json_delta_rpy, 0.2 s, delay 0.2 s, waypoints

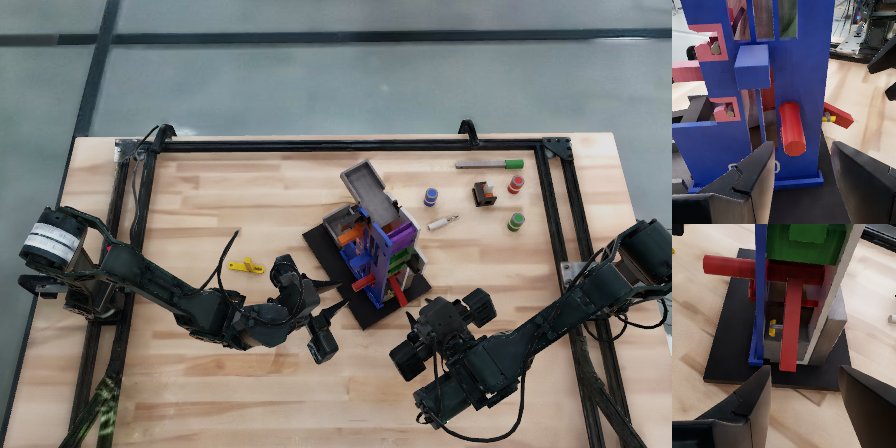R -40 -125 117, 71 40 -57, 55 -83 10, 36. L -11 13 127, 45 -84 -31, -88 -47 -2, 30. Camera -310 11 1041, 43 1 -90, 0 -100 -1

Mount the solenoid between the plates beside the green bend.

{"right": {"position": {"x": 7.6, "y": -7.3, "z": -2.9}, "rotation": {"roll": -7.8, "pitch": -2.1, "yaw": 4.1}, "grip": 0.46}, "left": {"position": {"x": -9.9, "y": 10.3, "z": 22.6}, "rotation": {"roll": 6.0, "pitch": 1.7, "yaw": -5.9}}}
